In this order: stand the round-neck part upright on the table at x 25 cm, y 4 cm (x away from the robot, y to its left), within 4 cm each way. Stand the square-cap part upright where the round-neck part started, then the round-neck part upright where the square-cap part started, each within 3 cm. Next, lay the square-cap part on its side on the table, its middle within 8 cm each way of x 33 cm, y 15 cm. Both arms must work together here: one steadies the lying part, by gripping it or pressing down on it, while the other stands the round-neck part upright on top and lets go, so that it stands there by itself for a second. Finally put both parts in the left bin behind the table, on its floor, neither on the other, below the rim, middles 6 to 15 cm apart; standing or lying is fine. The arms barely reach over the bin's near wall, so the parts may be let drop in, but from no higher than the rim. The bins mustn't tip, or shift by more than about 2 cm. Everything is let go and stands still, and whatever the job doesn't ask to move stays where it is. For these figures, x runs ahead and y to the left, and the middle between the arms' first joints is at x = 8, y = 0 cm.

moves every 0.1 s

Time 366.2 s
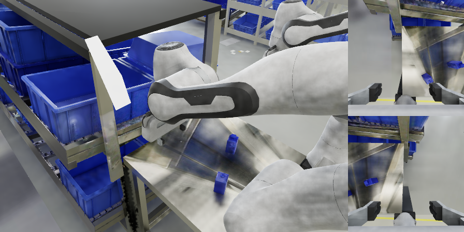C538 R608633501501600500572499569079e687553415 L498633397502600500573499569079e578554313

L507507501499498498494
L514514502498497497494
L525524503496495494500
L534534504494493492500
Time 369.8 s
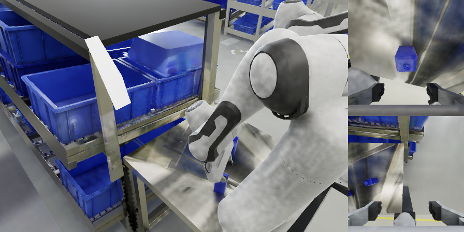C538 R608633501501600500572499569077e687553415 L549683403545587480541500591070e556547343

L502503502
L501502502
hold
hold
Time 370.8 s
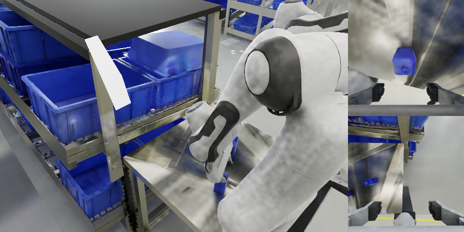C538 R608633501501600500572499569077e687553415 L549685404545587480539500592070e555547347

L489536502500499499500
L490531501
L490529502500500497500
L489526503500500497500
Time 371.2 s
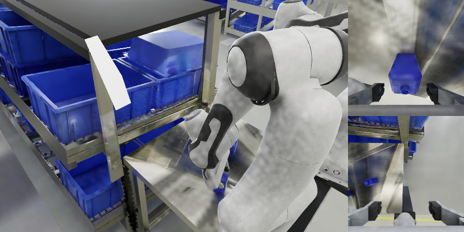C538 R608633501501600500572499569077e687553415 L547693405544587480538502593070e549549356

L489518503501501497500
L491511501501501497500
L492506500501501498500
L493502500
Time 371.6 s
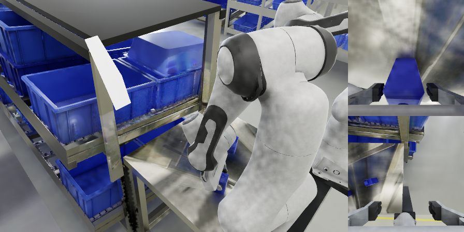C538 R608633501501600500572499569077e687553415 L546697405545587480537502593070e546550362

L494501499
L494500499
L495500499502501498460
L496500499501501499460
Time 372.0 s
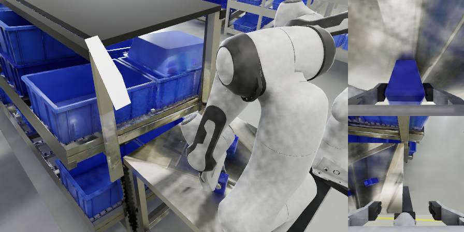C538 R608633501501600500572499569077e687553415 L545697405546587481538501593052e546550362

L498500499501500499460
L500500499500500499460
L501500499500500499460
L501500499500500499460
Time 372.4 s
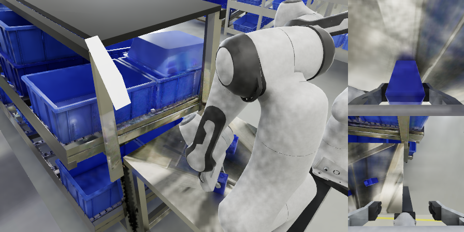C538 R608633501501600500572499569077e687553415 L545697405546587481538500593046e545551362

L501492499
L501484499
L501477499
L501471499
L501474498
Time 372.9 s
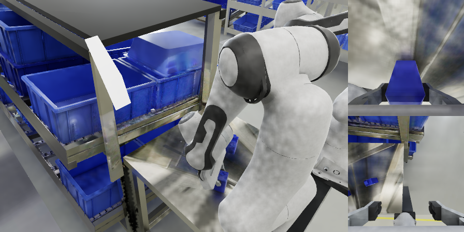C538 R608633501501600500572499569077e687553415 L545694406548586482538498593046e547550359

L501480497
L501486495
L501490493497500502490
L501492492497500502490
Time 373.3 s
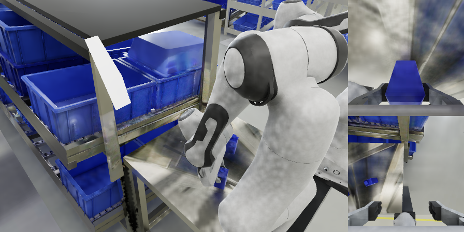C538 R608633501501600500572499569077e687553415 L544691407548586483538497592046e548549356

L501492492497500502490
L501493493
L501494495
L501496497
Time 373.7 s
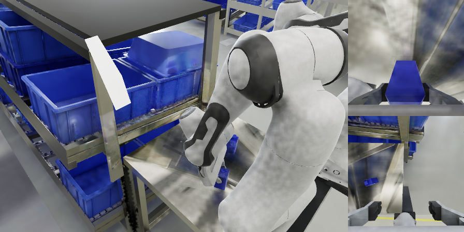C538 R608633501501600500572499569077e687553415 L545690405547586481538500592046e550548354

L501498499
hold
hold
L501502501
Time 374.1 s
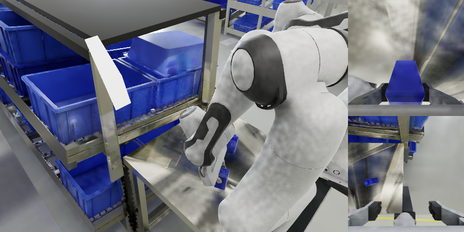C538 R608633501501600500572499569077e687553415 L545689405546587481538500593046e551548352

L501502501
L501502501
L501502501
L501502501
L501502501
L501502501
L501502501
L501502501
L500502502
L500501502
L499500503
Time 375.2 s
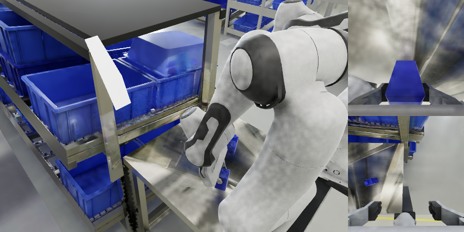C538 R608633501501600500572499569077e687553415 L545689404546586481538500592046e550548353

L499500503
L499500503
L499500502
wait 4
L508501503500504500490
L516501506500508500490
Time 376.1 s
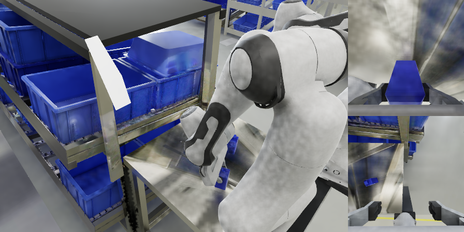C538 R608633501501600500572499569077e687553415 L545689405546587481538500592046e550548353

L529501511500514500490
L538500514500518500490
L535500513500517500490
L536500513500518500490
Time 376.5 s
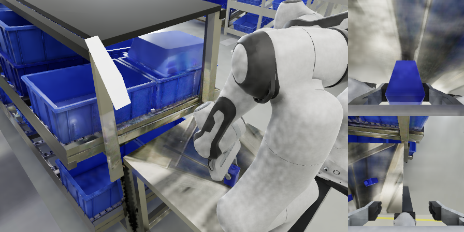C538 R608633501501600500572499569077e687553415 L555689408543587474552500585046e552548356

L535501513499518500490
L532501512499516500490
L530504511499514500490
L525507509498512500490
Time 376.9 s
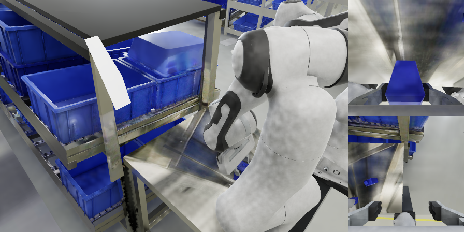C538 R608633501501600500572499569077e687553415 L566690412537587467568499574046e553549360

L520509508498510500490
L515509507498508500490
L508511505499504500490
L503512503
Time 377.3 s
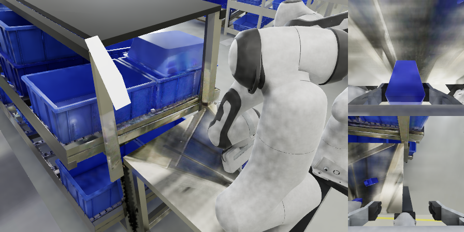C538 R608633501501600500572499569077e687553415 L571692414535586463573499568046e553551365

L500512502
L499511501
L499511501
L498510501
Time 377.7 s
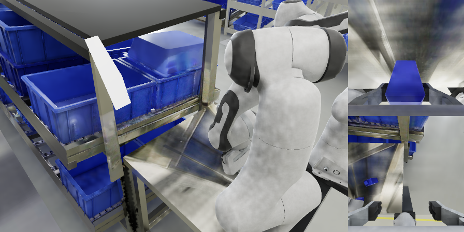C538 R608633501501600500572499569077e687553415 L571695414535586463573499568046e552552368

L498509501
L498506501
L498504501
L498502501
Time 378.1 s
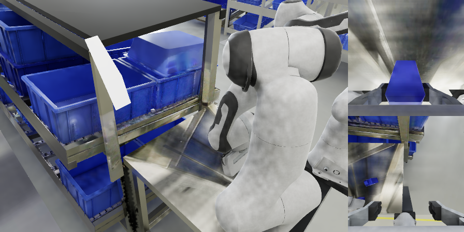C538 R608633501501600500572499569077e687553415 L572697414535586463573500568046e551553370

L498501501
L498501501
L498501501
L498501501500501501527
L498501500500500501527
L499501500500500501527
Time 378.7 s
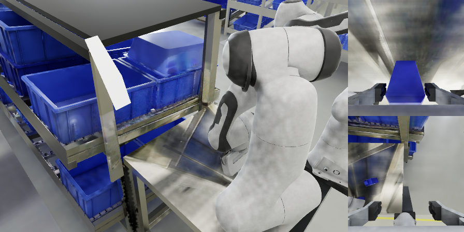C538 R608633501501600500572499569077e687553415 L571697415534586463574500567069e551553370

L499501500500499500509
hold
hold
hold
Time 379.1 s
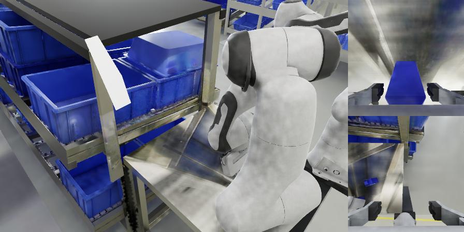C538 R608633501501600500572499569077e687553415 L571697415534587463574500568072e551553370

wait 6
R497504497500496500495 L500491500499497502500
R494507494500493500495 L500482500498493503500
R489513490500486500500 L500467499496488506500
R486519486500481500505 L501454498494484508500
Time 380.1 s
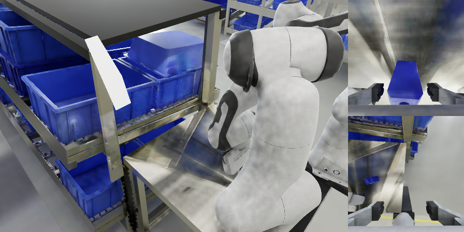C538 R606634500501600500567499574069e687553416 L571694415534587464568504574072e552552367

R487520488500483500500 L501455496495486507500
R485523486500480500500 L492456492495484508500
R483526485500478500500 L483461486494481510500
R481527484500476501500 L470471478493479510500
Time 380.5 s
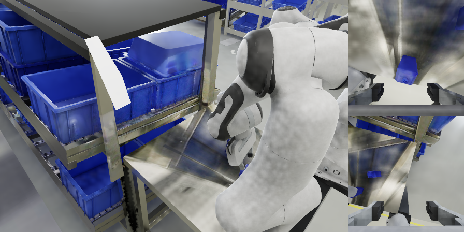C538 R602639495502600500551499586069e687552419 L569684416533588466553513584072e555549356

R481528483500475501500 L460479472492479511500
R485523486500480501500 L463486472493484509500
R485523486500480500500 L462489471493485509500
R485523486500479501500 L461490471492484509500
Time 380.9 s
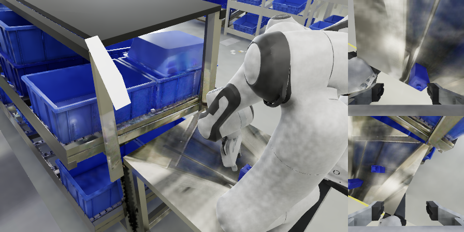C538 R597645491502600500532499595069e686551423 L557680412532589467534522591072e556547349

R486521488500482501500 L467491474493486508500
R486522487500481500500 L465491474493485509500
R485523486500479500500 L463490473493484510500
R486521488500482500500 L469491475493486508500
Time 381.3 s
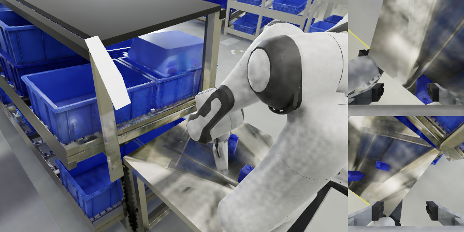C538 R593650487501600500514500599069e684550427 L546679407530589467516529594072e557547346

R485522487500481501500 L466490474493485508500
R484524487500479501500 L464490473493484509500
R487521488500482501500 L469491476494486508500
R486523487500481500500 L467490475493485509500
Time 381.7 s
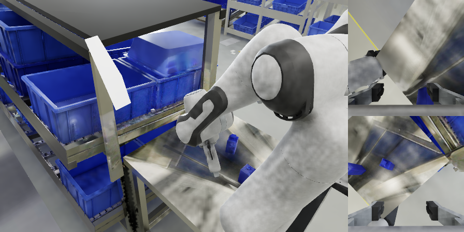C538 R589655483501600500496500600069e681548430 L535678403528590467498535594072e557547343

R485524486500480500500 L465490473492484509500
R487521488500482500500 L470491476493486508500
R486523487500481500500 L467491475493485508500
R485524486500479500500 L465491475493483509500
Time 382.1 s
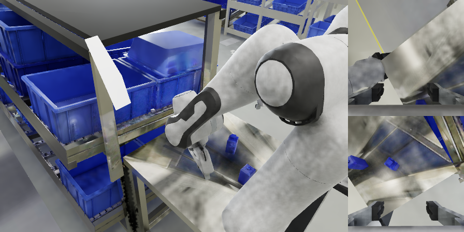C538 R585659479501600500478500598069e676547434 L525677398526591467480539590072e557547342

R487521488500482500500 L470491477493486508500
R486523487500480500500 L468490477493485508500
R484524486500478500500 L465490477492483508500
R486520489500482501500 L472490481493486507500
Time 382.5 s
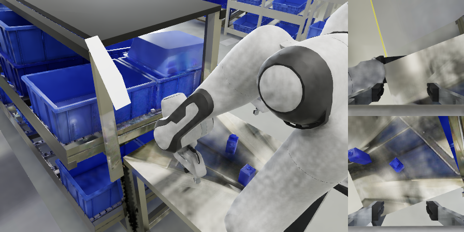C538 R581664475501600501460500592069e671546437 L514676392524591467462540583072e556547341

R484523487500480500500 L475490484494488505500
R482524486500478500500 L479491486494490504500
R479527483500474500500 L487493490495494503500
R476529482500473500500 L493494492496497501500
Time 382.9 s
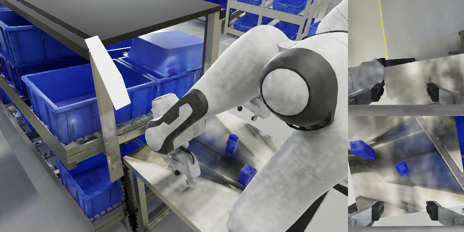C538 R578669471500600501444500583069e665546440 L508674389523591467452540578072e556547341

R475529482500473500500 L498496495496499500500
R476528484500474500500 L500496495496500500500
R480523488500479500500 L501496496496500500500
R482521490500482500500 L501496496497500499500
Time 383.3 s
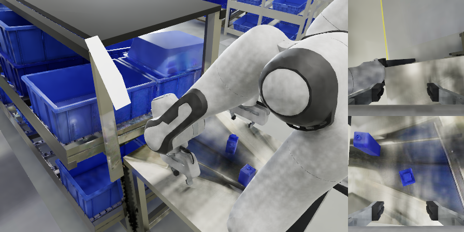C538 R573676466500600501426499567069e656546442 L507674389523591466451541577072e556547341

R484518492500485500500 L501497497
R485515492500487500500 L500498498
R487514493500489500500
R488512493500490500500
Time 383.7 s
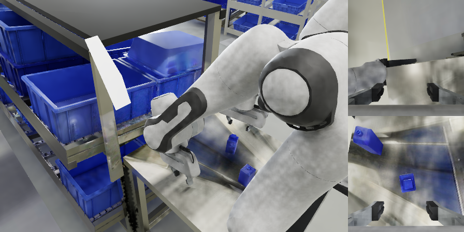C538 R570679463500600501418500557069e650547444 L508673388524590464451543576072e556547341

R489512494500490500500
R490512494500490500500
R490512495500491500500
R491510496500493501500
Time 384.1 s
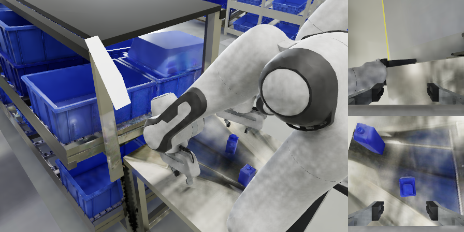C538 R568682462501600500413500550069e647548444 L507673388524590464451543576072e556547341

R493508497500495501500
R494506498500497501500
R495505499
R495504499
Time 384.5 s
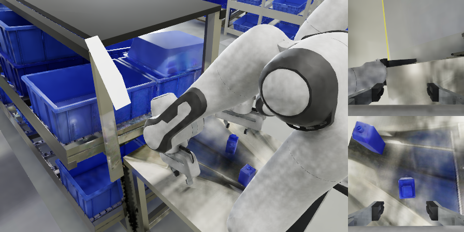C538 R567682461500600501412500548069e645548444 L507673388524590464451543576072e556547341

R496504499
R497504499
R498503499
R498502499
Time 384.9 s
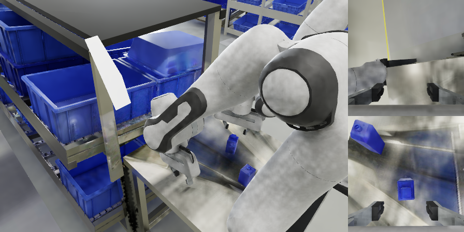C538 R567683461500600501412499547069e644549445 L507673388524590464451543576072e556547341

hold
hold
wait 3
R501507499500499500500
R500515498
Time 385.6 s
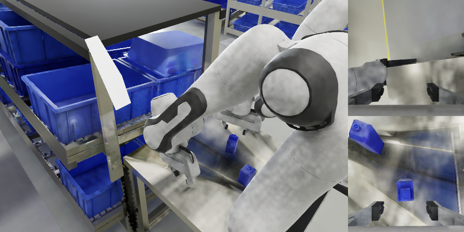C538 R566684461500600501411499546069e643549445 L507673388524590464451543576072e556547341

R499527496500497500500
R499536494500496499500
R500531495500497499500
R499528496500497499500
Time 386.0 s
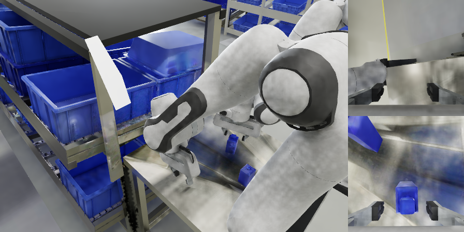C538 R566692459500600500410500544069e636551446 L507673388524590464451543576072e556547341

R498524498500497499500
R497516500
R497510501
R497505501
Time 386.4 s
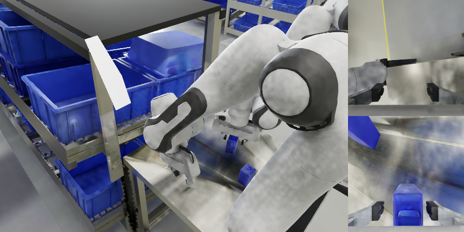C538 R566697459500600500410500543069e630554448 L507673388524590464451543576072e556547341

R498501501
hold
hold
R501500501501501500460
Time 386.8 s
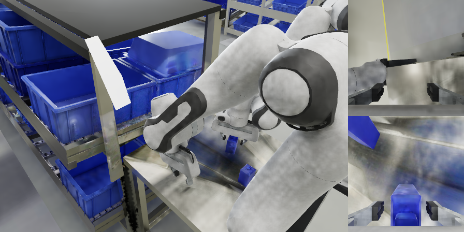C538 R565697459500600500409500541063e630554448 L507673388524590464451543576072e556547341

R501500501500501500460
R501500502500501500460
R501500502500501500461
R501500501500501500461
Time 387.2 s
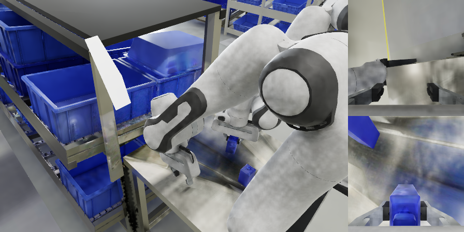C538 R565697459500600500409500541040e630554448 L507673388524590464451543576072e556547341

R501500500500501500461
R501492500
R501484500
R501477500
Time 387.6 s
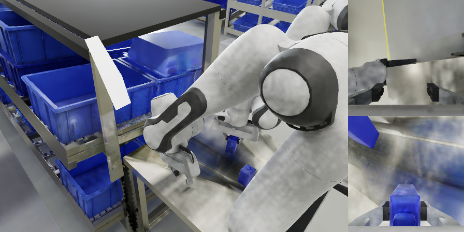C538 R565696459500600500409500542040e630554448 L507673388524590464451543576072e556547341

R502471499
R503474498
R504479498
R506486497
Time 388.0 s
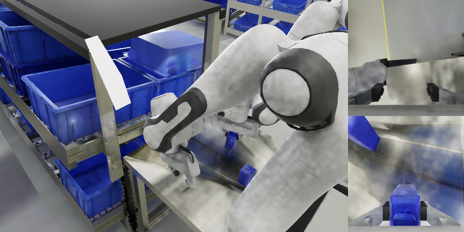C538 R564692460499600501409498542040e634552447 L507673388524590464451543576072e556547341

R507491496
R507493496
R507493496
R506493497
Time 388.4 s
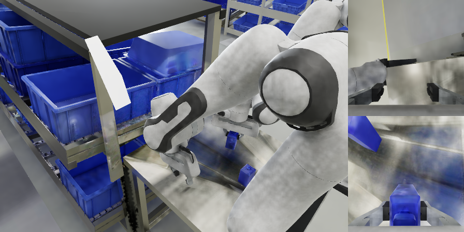C538 R564691460500600501409500542040e635551446 L507673388524590464451543576072e556547341

R505494497
R503496498
R502498499
hold
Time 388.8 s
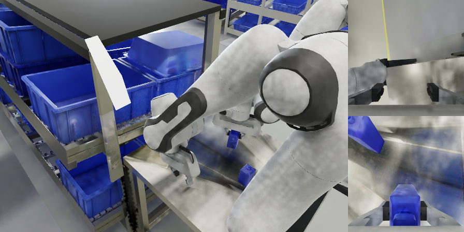C538 R566689459500600500410500543040e638550446 L507673388524590464451543576072e556547341

hold
R499502501
R499502501
R499502501
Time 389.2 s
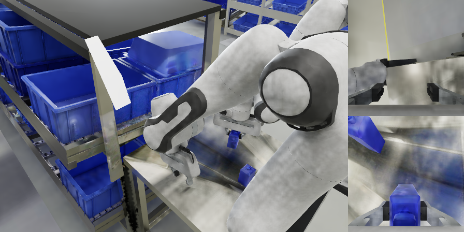C538 R566689459500600500409500542040e638550446 L507673388524590464451543576072e556547341

R498502500
R498502500
R498502500
R498502500
R498502500
R498502500
R498502500
R498502500
R498501500
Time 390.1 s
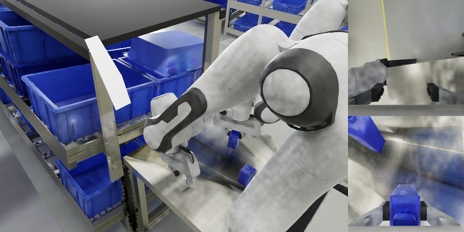C538 R566689459500600500409500542040e638550446 L507673388524590464451543576072e556547341

R498500500
R498500500
R498500500
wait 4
R496500490500504500490
R492500480500508500490
R486500467500513500490
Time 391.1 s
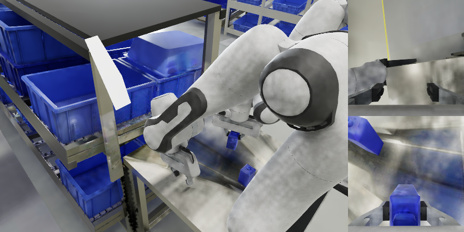C538 R564689457500600500411500545040e637551445 L507673388524590464451543576072e556547341

R483501457500517500490
R482501454500518500490
R481501453500519500490
R481501454501519499490
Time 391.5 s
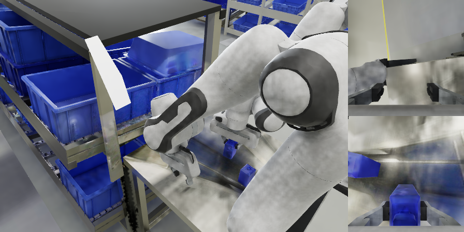C538 R560689445499600500418500557040e635551443 L507673388524590464451543576072e556547341

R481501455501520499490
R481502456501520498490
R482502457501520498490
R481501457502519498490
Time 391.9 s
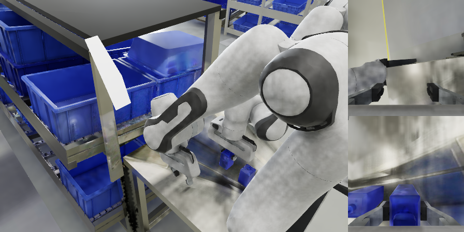C538 R554690430498600498431500572040e631553439 L507673388524590464451543576072e556547341

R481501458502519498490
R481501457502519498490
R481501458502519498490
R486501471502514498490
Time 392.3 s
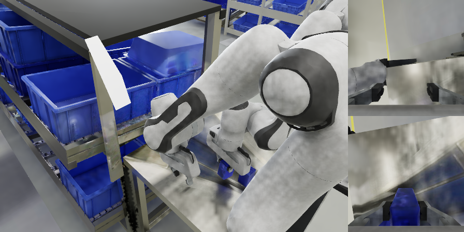C538 R548690415498600498447501585040e626555435 L507673388524590464451543576072e556547341

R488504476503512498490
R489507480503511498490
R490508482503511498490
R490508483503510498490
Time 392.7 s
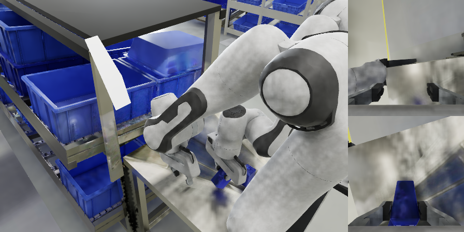C538 R545691408499600498456502590040e623558433 L507673388524590464451543576072e556547341

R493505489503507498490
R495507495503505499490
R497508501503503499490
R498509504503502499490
